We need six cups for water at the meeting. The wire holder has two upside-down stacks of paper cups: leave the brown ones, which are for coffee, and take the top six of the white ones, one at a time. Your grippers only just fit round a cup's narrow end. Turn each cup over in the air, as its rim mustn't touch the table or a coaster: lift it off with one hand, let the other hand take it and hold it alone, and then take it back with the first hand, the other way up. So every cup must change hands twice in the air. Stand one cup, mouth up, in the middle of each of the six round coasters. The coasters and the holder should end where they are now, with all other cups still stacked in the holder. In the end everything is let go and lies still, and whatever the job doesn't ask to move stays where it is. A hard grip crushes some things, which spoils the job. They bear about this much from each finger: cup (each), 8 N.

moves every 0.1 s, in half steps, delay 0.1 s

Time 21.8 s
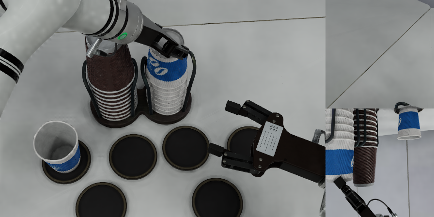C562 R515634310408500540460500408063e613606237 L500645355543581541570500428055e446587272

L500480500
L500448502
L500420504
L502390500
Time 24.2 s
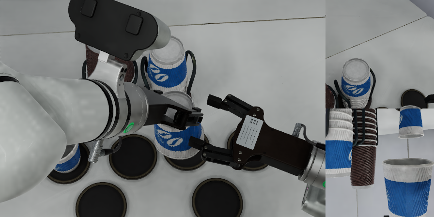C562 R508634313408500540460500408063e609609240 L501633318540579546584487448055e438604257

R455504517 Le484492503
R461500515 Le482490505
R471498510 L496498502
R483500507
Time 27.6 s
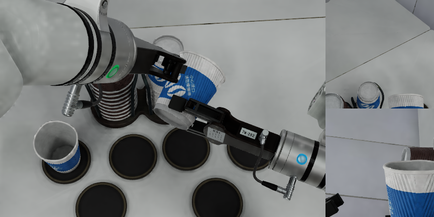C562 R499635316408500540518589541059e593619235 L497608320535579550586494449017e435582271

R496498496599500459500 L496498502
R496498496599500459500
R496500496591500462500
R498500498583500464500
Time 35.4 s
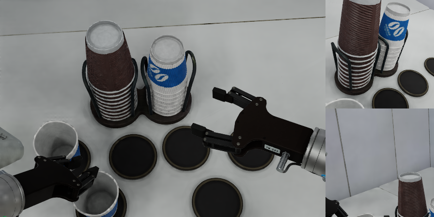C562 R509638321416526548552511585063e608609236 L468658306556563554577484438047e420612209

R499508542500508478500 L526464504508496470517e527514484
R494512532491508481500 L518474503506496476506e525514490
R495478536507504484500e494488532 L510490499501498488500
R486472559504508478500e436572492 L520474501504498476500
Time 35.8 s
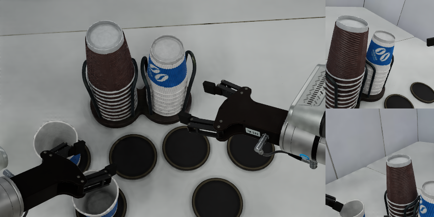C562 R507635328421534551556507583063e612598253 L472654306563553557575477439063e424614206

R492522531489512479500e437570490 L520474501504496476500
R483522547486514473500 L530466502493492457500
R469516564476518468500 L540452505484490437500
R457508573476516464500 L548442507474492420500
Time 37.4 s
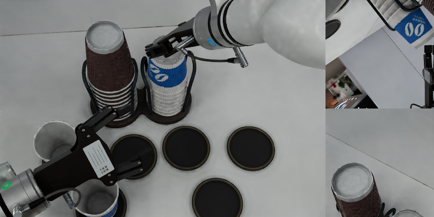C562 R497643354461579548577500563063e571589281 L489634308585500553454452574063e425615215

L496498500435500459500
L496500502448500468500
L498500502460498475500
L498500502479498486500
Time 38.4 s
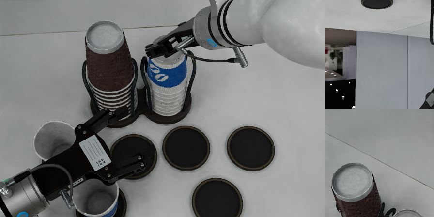C562 R497643354461579548577500563063e571590281 L488634309584500554446500584063e422614215

R498522500
R500524502
R500522500
R498518500
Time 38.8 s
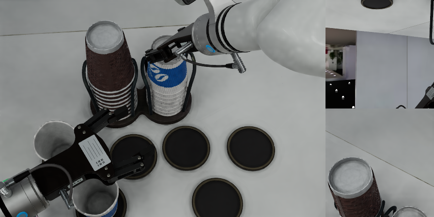C562 R497647354461579548577500563063e570591281 L488634309584500554446500584063e422614215

R498514500
R498508500
R500504500500500500489
R500502500500500500489
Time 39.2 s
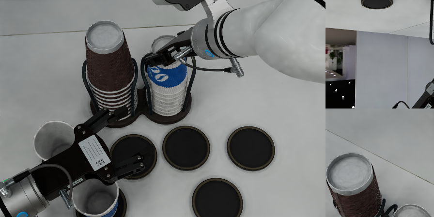C562 R497649354461579548577500563060e570592280 L488634309584500554446500584063e422614215

R500502500500500500492
hold
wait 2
R500490500
R500478500
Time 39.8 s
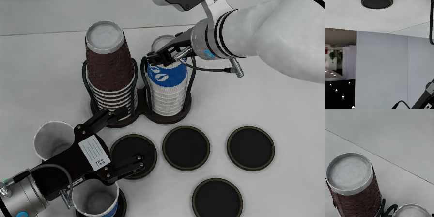C562 R497648354461579547577500564055e570591281 L488634309584500554446500584063e422614215

R500448502
R500426502
R500396500
R500380496
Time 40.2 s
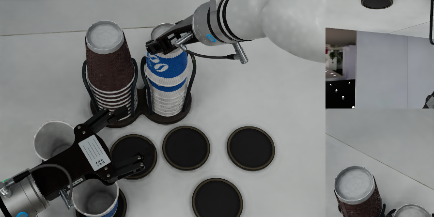C562 R497636353461579547577501563055e571587282 L488634309584500554446500584063e422614215

R502416448500500504500e510492503
R505466400495498508500e525540484
R513524377491498507500
R512538383493500508500
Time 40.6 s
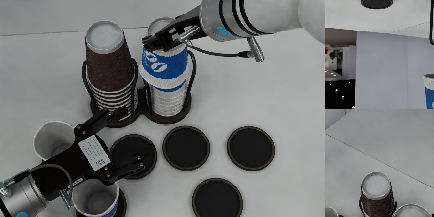C562 R497626334456578545576507564055e575590280 L488634309584500554446500584063e422614215

R511540399494500506500 L508500503
R508532418494498506500 L514500507
R506520446496500504500 L519500509
R504514466e500528478 L521498510
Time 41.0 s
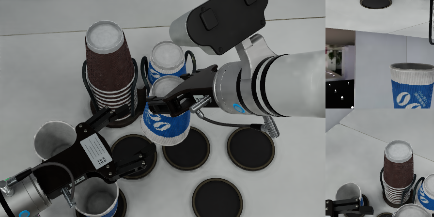C562 R498632319453578542576511564055e578598275 L489634310584500554446500584063e422614215

R503506486e497518488 L516498507
R500502494 L510500503
L506500500
L506500500
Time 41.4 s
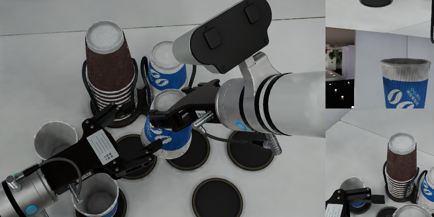C562 R498633317453578542576511564054e578601274 L491634311584500554446500584063e423614216

L506500500
L504502498
L504500498
hold
hold
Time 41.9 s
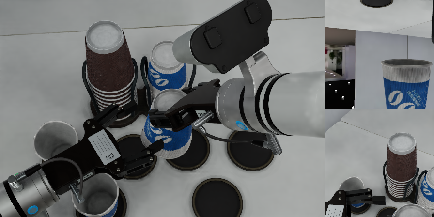C562 R498632318453578542576511564054e578601274 L491634311584500554446500584063e423614216

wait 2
L510502507
L519502511
L533500518
L542500525502502500500
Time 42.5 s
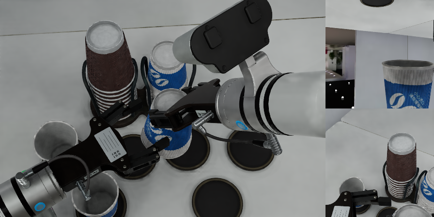C562 R498632318453578542576511564054e578601274 L496634313584500554446500584063e425615219

L536498523
L527498516
L515500509
L512500507
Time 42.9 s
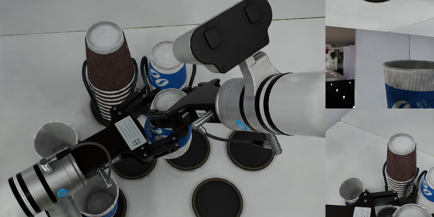C562 R498632318453578542576511564054e578601274 L500634316585500553447500585063e427616222

L506500504500500500492
L502500500500500500492
L500500498500500500494
hold
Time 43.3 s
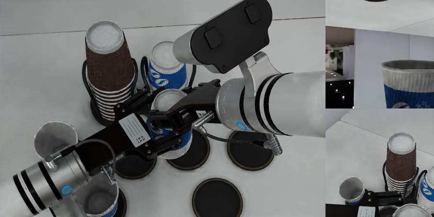C562 R499632317453578542576511564054e578601274 L501634317584500553447500584057e427616222

hold
hold
R500500502500500502510
R500500502500500502510
R500500500500500500507
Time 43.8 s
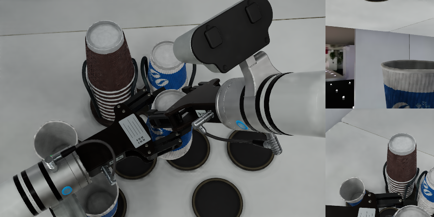C562 R498632318452577542576512564062e578601274 L501634316585500553447500585057e427616222

hold
hold
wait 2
R504490498
R506476498
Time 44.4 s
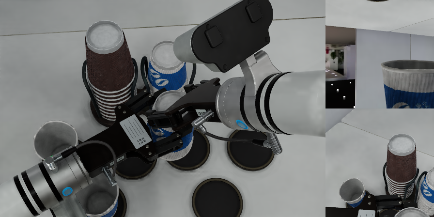C562 R499632317453578542576512564063e578599275 L501634316585500553447500585057e427616222

R508442503500496500500
R512416505502492496500
R511406519505488492460 L500500502519500513500
R506406525505484490460 L500500502536500525500e498500500
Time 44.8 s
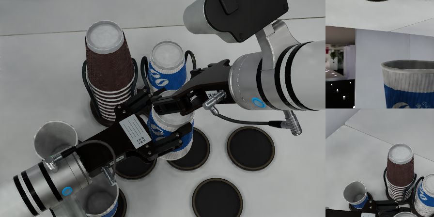C562 R501618319452579539573510568051e577591280 L501634317585500553447493584057e428616222

R502430522505486492465 L502498500558500536500
R501454514504490494484 L502500498571500545500
R502480506502496498494 L502500496583502550500
R500490502 L504498496590502555500
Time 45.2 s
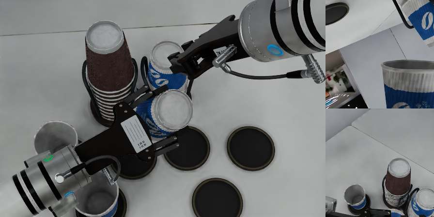C562 R501608322453580538568506573017e575581285 L500635317584500554463429559057e430617221

L504498498590502556500
L506496496590502556500
L504498498592500559500
L506498496592500557500
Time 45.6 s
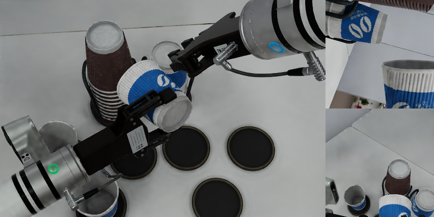C562 R501608322453579538568506573017e575580285 L500634317584501554498400505057e433619221

L504500496592502557500
L504500498590502556500e504500504
L504498498592502557500e500500504
L502498498592502559500
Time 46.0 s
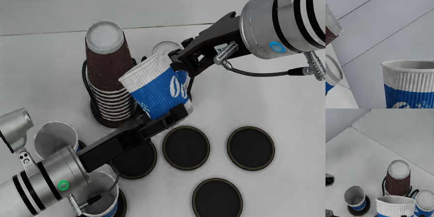C562 R501607322452579538568506573017e576580285 L501635317584500554538429440057e436620222

L502498500585500552500
L506496498577502548500
L506498498559502538500
L504496498548502529500
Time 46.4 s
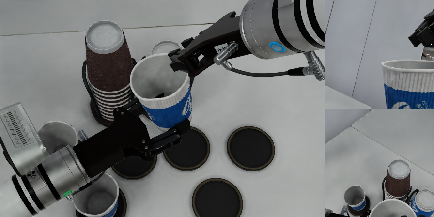C562 R501607322452579538568506573017e576580285 L500635317584500554553488416057e437620222

L504496498525502514500e490498499
L504498498506502502500e488496499
hold
hold
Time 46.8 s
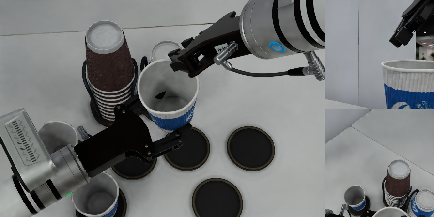C562 R501607322452579538568506573017e576580285 L501634317585500553553500415057e436620222

L504498500
hold
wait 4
R500510502
R500518502498500500500
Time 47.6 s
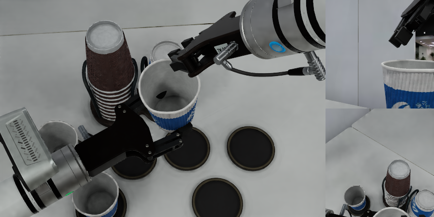C562 R501608322452579538568506573017e576582284 L501634317585500553553500415057e436620222

R500532500
R500540502498500498500
R502536500 Le478494496
R502524500 Le476492496
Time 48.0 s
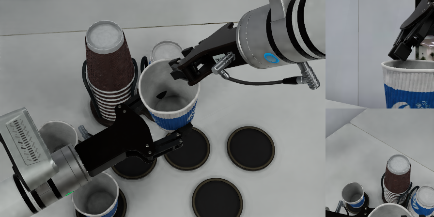C562 R502615322453580537568506573017e577585283 L501634317585500553553501415057e435619222

R500514500 L494500502
R498510500
R498506500500500500489
R500504500500500500489
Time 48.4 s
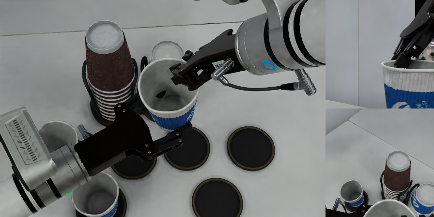C562 R502616322453580537569506573012e577586283 L501634317585500553553501415057e434619222

R498500500500500500494
hold
hold
hold
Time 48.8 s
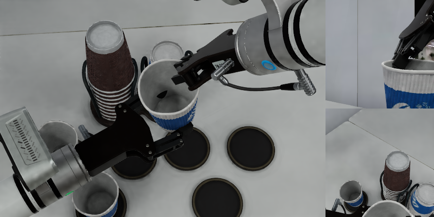C562 R502616323453580537569506572005e577586282 L501634317585499553553501415057e433619222

R498502498500500500506 L498502500500498500506
L498502500500498500506
L500500500500500500505
L504498498
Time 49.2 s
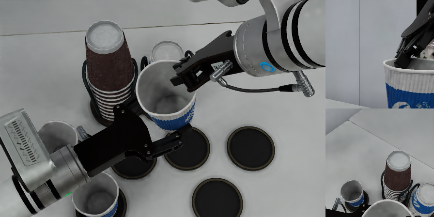C562 R501617322453580537569506573005e577586282 L500634317584500554554501416063e433619222

L504498498
hold
L494500494
L489500491
L467504482e471490484
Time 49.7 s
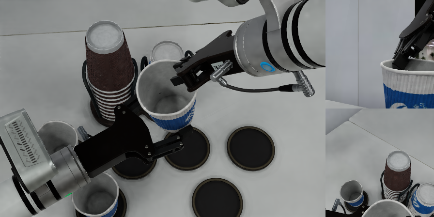C562 R501617322453580537569506573005e577587282 L500634315585499553553501415063e431618220

L450504474e465488478
R498508502 L430506463
R494518504498500502500 L423502456
R485540507 L429500461
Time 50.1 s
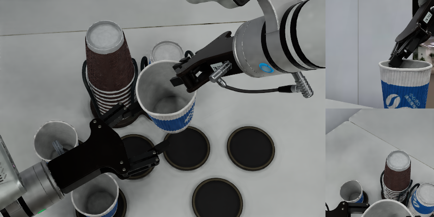C562 R501619323453580537569507573005e577589281 L487634308585499553553501415063e426616216

R481558511498500504500 L438498468
R471582514496500506500 L458498477
R465600518495500508500 L471500486498498500500
R461612517493500508500e479564456 L484500495
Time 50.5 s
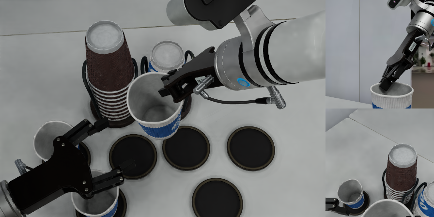C562 R495637327450579535568510573005e575598276 L480634303585500553553500415063e423614213

R461614517493502508500e475556458 L490500499
R461616513493502508500 L496500500
R463612513495500508500
R473596510496500506500
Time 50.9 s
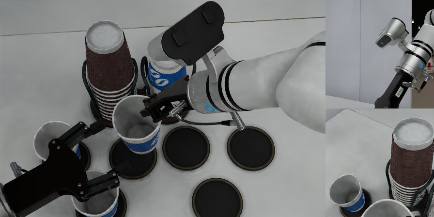C562 R489658330447578533568515572005e572606270 L480634303585500553553500415063e423614212

R480580505
R486558503
R492544499e504498502
R496530500e512492507
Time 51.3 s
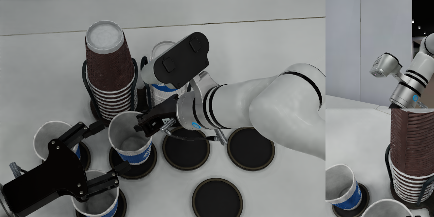C562 R485671330446578532567517572005e569608267 L480634303585500553553500415063e423614212

R504520506
R502510506
R500508500
R498504500
